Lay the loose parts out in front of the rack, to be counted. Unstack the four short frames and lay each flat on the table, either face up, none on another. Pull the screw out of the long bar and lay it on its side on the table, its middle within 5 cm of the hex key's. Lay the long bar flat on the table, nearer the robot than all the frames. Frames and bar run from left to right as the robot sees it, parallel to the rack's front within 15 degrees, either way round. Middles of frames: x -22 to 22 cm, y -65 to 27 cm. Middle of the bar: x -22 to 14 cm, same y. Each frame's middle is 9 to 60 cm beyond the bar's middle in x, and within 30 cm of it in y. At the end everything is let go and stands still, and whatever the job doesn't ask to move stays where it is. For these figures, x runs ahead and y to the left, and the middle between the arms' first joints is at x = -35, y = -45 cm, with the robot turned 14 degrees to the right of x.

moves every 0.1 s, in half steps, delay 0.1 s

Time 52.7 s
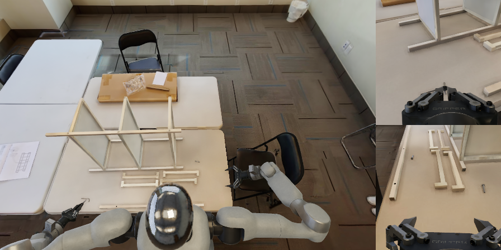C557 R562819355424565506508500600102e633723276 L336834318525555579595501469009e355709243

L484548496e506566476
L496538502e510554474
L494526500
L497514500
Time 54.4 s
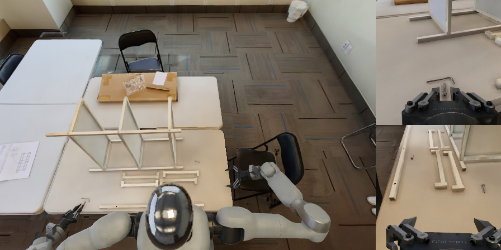C557 R562819355424565506508500600102e633723276 L333842317523553582596499473023e358722234

L484438458500498500540
L485420451500500500540
L483422438499500501540e547468434
L484428437500500500540e553484430
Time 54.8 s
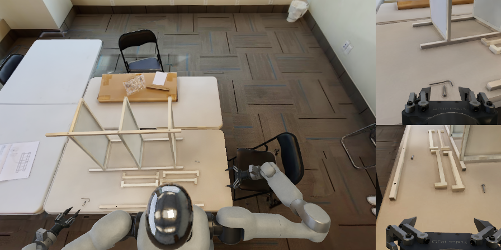C557 R562819355424565506508500600102e633723276 L330828306523553581596499473064e364716223

L481438450503498500537
L483450460501500501524
L487466469499500501510e528502469
L489478476e530512468
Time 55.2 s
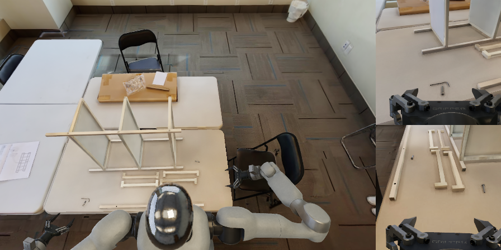C557 R562819355424565506508500600102e633723276 L328818298523553582596499473100e371714215

L493486493
L496496499
hold
hold
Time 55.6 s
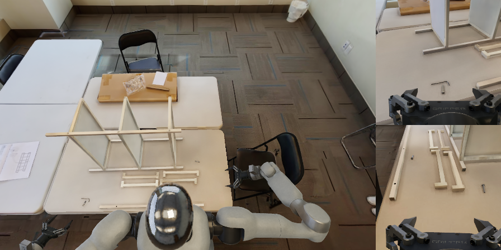C557 R562819355424565506508500600102e633723276 L327816296523553582596499474101e374715212

hold
hold
hold
hold
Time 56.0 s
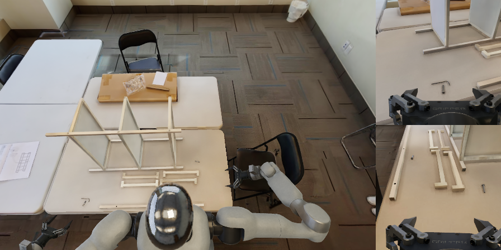C557 R562819355424565506508500600102e633723276 L327816296523553582597499474101e374715212

hold
hold
hold
hold
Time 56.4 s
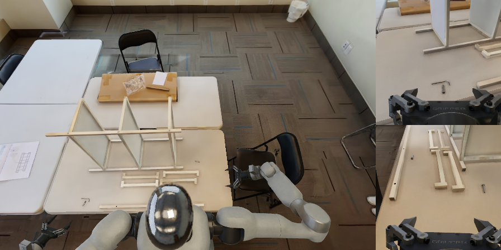C557 R562819355424565506508500600102e633723276 L327816296523553582597499474101e374715212

hold
hold
hold
hold
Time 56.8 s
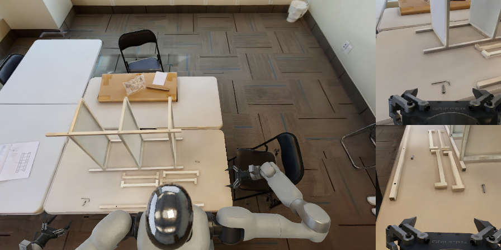C557 R562819355424565506508500600102e633723276 L327816296523553582597499474101e374715212

done
